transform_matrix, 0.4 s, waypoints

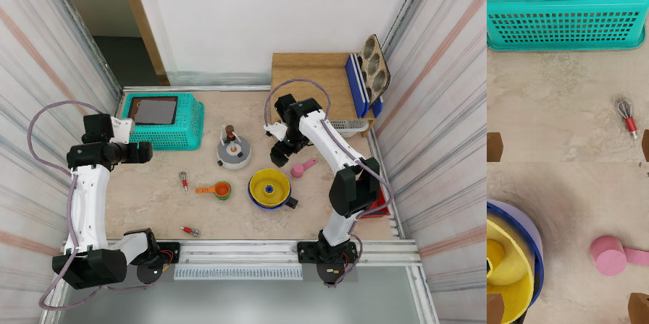R 299 -170 159, 1 6 -100, 71 -71 -3, 73. L 272 331 239, 56 0 -83, 0 -100 0, 82. Camera -168 -28 960, 48 1 -88, 0 -100 -1
right matrix: 0.706 0.708 0.015 0.299 0.706 -0.706 0.060 -0.170 0.053 -0.032 -0.998 0.159; gripper: 0.073
left matrix: 0.828 0.000 0.561 0.272 0.002 -1.000 -0.004 0.331 0.561 0.005 -0.828 0.239; gripper: 0.082

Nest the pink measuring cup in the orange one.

right matrix: 0.804 0.594 -0.007 0.309 0.594 -0.804 0.004 -0.219 -0.003 -0.008 -1.000 0.102
left matrix: 0.827 -0.001 0.562 0.272 0.002 -1.000 -0.004 0.331 0.562 0.004 -0.827 0.239
